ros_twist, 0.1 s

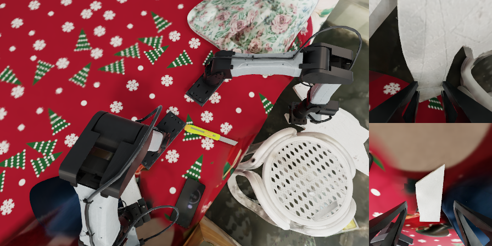R 89 -392 397, -6 4 -100, -47 -88 -1, 90. L 386 355 151, 14 3 -99, 50 -87 4, 39. Camera 142 -181 1110, -15 18 -97, 77 64 0

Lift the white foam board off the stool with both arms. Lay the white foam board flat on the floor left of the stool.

right_twist: {linear: {x: 0.000, y: 0.000, z: 0.000}, angular: {x: 0.00, y: 0.00, z: 0.00}}
right_gripper: {position: 0.090}
left_twist: {linear: {x: -0.004, y: -0.002, z: -0.004}, angular: {x: 0.01, y: 0.02, z: -0.03}}
left_gripper: {position: 0.000}
